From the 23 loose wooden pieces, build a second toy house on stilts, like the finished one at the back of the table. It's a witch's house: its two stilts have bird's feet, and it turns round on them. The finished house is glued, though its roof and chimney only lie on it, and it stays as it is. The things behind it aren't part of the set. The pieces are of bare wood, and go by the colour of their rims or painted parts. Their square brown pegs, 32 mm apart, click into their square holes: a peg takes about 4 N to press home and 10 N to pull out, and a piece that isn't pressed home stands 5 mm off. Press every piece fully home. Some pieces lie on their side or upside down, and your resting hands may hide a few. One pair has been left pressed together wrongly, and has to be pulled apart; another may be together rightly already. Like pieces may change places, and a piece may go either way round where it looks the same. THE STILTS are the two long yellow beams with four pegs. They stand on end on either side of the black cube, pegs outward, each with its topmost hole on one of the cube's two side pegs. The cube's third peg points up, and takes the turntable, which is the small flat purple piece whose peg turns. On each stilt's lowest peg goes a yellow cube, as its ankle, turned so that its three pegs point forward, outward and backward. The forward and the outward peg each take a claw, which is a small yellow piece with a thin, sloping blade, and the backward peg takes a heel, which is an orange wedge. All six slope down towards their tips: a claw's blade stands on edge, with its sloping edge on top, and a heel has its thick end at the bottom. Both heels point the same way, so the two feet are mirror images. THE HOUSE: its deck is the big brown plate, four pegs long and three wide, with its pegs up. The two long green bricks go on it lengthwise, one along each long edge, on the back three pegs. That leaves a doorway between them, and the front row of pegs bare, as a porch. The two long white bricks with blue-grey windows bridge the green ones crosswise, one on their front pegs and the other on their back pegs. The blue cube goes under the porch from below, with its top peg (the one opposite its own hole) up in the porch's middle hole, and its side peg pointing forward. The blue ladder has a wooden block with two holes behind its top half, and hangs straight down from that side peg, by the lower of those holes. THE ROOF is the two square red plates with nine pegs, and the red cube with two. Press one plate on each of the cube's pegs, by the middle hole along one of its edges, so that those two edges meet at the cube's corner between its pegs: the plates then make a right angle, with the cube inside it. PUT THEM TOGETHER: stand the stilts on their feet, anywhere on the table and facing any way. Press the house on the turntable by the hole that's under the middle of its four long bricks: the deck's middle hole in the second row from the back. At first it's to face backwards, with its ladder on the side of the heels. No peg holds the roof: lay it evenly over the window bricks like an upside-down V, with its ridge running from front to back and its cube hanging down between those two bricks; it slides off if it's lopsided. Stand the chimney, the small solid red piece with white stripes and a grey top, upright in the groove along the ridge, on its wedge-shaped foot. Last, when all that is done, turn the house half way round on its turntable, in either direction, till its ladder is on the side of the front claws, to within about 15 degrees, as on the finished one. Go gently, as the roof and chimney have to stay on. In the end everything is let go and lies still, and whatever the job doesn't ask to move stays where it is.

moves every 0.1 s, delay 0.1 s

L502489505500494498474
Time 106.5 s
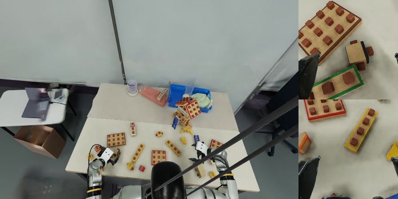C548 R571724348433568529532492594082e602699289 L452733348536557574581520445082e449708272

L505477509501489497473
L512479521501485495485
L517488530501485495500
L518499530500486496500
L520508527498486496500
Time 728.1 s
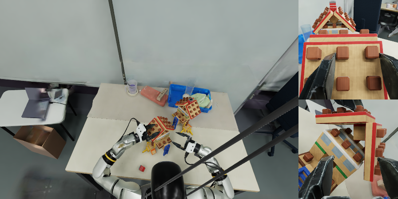C548 R541687354415509551535438570050e600702293 L518679363586502551551500414045e449693309

L499492501
L499495501
L499498501
hold
hold
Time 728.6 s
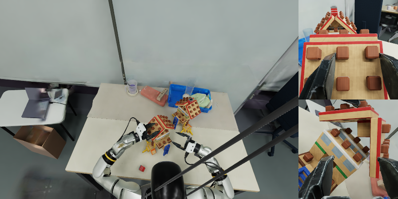C548 R541687354415509551535438570050e600702293 L518677363586500551551502414045e449693309

L500503500
L501506500
L501509500499499500490
L502509501
L503510500
L504509498500499500490
L503508498
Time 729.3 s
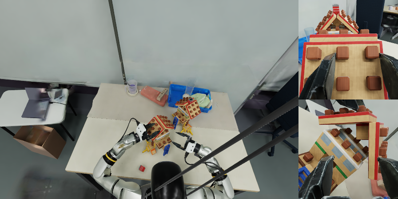C548 R541687354415509551535438570050e600702293 L518679364585500553553501415045e449694309

L502505498
L502503498
L502504498
L502504498
L501504499
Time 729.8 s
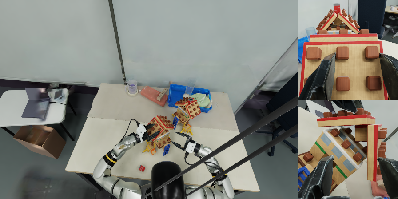C548 R541687354415509551535438570050e600702293 L518680364584500554554501416045e449695309

L501503499
L501502499
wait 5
L501501499500500501490
L501503500
L500504500
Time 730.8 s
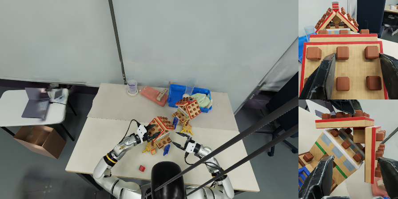C548 R541687354415509551535438570050e600702293 L518681363585500553553501415045e449695309

L499504501
L500504500
L500500500500500500490
hold
hold
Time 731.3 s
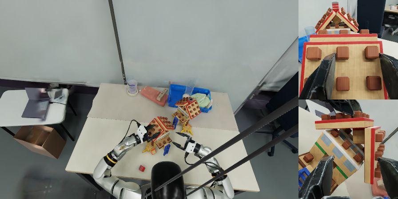C548 R541687354415509551535438570050e600702293 L518681363585500553553502415045e449696308

hold
L498502499
L497503497498499500490
L497504497
L498504498
L499503500
L499504500
L499504500
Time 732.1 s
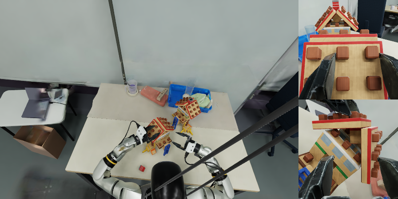C548 R541687354415509551535438570050e600702293 L518682363584500554554501416045e449696307

L499503500
L500503500
L500503500
L500503500
L500503500
hold
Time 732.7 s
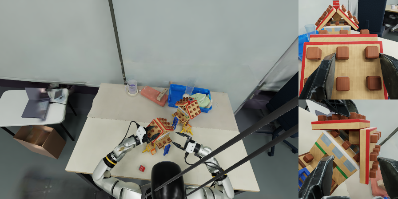C548 R541687354415509551535438570050e600702293 L518683363584500554554500416045e449696307

hold
L500503500500500501514
L500505501499500501506
L490504495
L481503489
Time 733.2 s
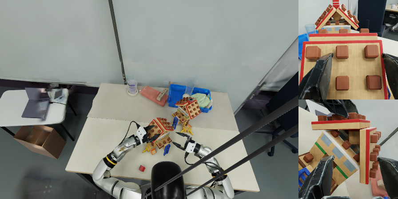C548 R541687354415509551535438570050e600702293 L517684362584501554554501416052e448696306

L475507484499504506500
L478506481501510510500
L478513482500513514500
L477518486500513515500
L477521486500513516500
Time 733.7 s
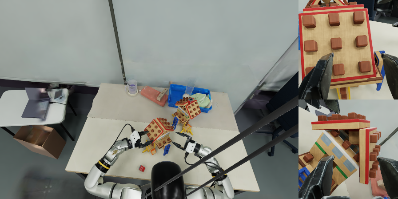C548 R541687354415509551535438570050e600702293 L508690355589514543543505410051e443691298

L477522487500513516500
L478523487499513517500
L478524487499513517500
L479528486498512517500
L481529486499513517500
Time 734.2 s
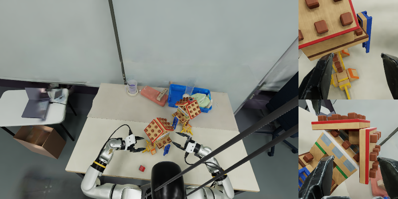C548 R541687354415509551535438570050e600702293 L500699348590536523520512403051e442687295

L483531486498513517500
L485531487499513518500
L487532486498512518500
L489533486498513517500
L492533487498513517500
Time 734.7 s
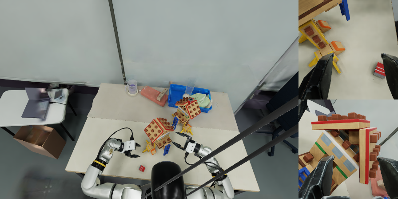C548 R541687354415509551535438570050e600702293 L494712341581558504496513401051e442687296

L494534487498513517500
L495535487498513518500e503499509
L497533487498513517500e503499510
L497524490498509512500
L497522491498506510500
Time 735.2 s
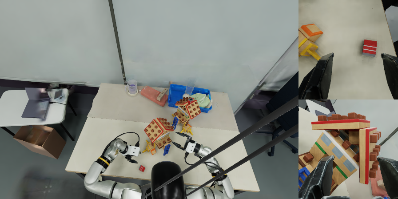C548 R541687354415509551535438570050e600702293 L493725336564576489473508404051e444688300

L497519492498506509500
L498517493499506509500
L498515494499505508500
L498510496499503505500e501495505
L499508497499503504500e501494505
